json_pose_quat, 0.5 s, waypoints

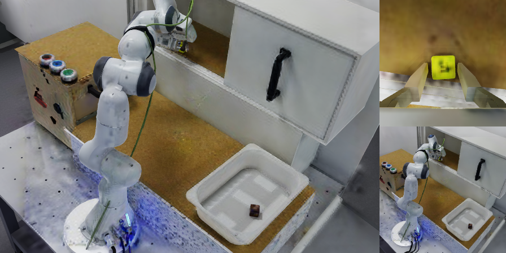R 648 266 257, 41 -4 -91, 19 -97 13, 50. Camera -625 -895 1266, 58 49 -65, 68 -73 6
{"arm": {"position": [0.648, 0.266, 0.257], "rotation": [0.042, 0.972, 0.107, 0.205], "gripper": 0.050}}

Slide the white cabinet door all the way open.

{"arm": {"position": [0.586, 0.248, 0.310], "rotation": [0.041, 0.972, 0.103, 0.209], "gripper": 0.069}}
